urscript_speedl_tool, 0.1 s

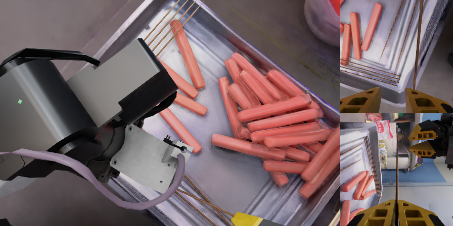R 93 619 16, -76 1 65, 0 -100 1, 1. L -67 577 117, 12 99 12, -41 16 -90, 23. Camera 1001, 0 97 26, 100 0 0

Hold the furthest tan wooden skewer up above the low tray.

speedl(in_tool([0.000, 0.000, 0.000, 0.00, 0.00, 0.00]), a=5) # right
rq_move(255) # right
speedl(in_tool([0.042, -0.102, 0.033, -0.07, -0.01, 0.06]), a=5) # left
rq_move(190) # left
